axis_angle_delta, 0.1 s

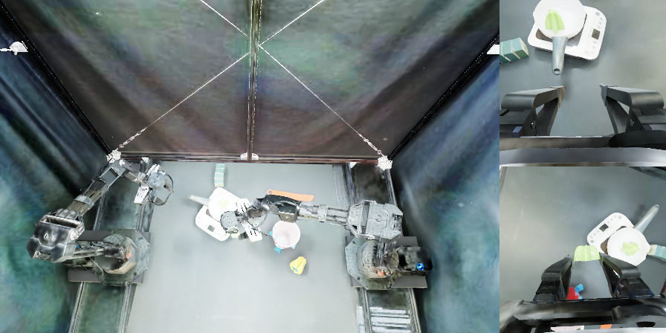R 77 40 136, -18 47 -86, 94 34 -1, 47. L 197 299 140, -19 -60 -77, -96 29 1, 44. Camera -203 10 1237, 44 -1 -90, 2 -100 2

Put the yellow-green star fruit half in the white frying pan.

right position: 6.1 4.5 0.6; rotation: 0.80 0.25 0.55 4.7; gripper: 0.1
left position: 0.0 0.0 0.0; rotation: 0.13 0.98 0.12 0.1; gripper: 4.5
